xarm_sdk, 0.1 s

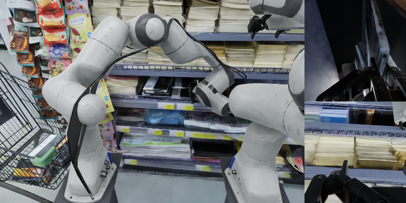R 352 -367 420, 51 -2 -86, 0 100 -2, 88. L 524 -98 76, 87 43 -23, -27 4 -96, 12. Camera -527 -11 732, 81 10 -58, 9 -100 -5
right.set_servo_cartesian([352.2, -366.6, 420.0, -178.8, 30.9, -179.4])
right.set_gripper_position(849)
left.set_servo_cartesian([523.8, -98.3, 75.8, -103.3, 8.6, -65.9])
left.set_gripper_position(115)

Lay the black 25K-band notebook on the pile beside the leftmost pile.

right.set_gripper_position(850)
left.set_servo_cartesian([521.6, -99.8, 73.0, -104.0, 8.5, -66.7])
left.set_gripper_position(3)
